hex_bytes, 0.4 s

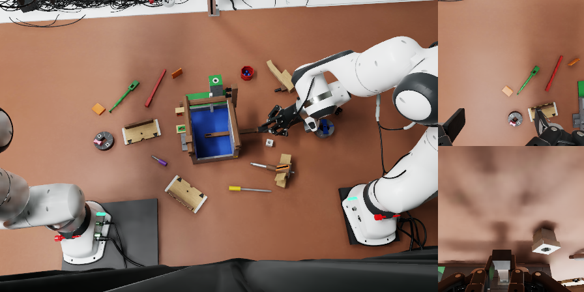R 179 1127 499, -70 71 -9, 14 1 -99, 24. L -540 673 706, 1 100 6, 100 -1 3, 88. Camera 1171, -1 94 35, 100 1 0

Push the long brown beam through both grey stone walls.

7987FC86F800800800FFF800800800800800800000
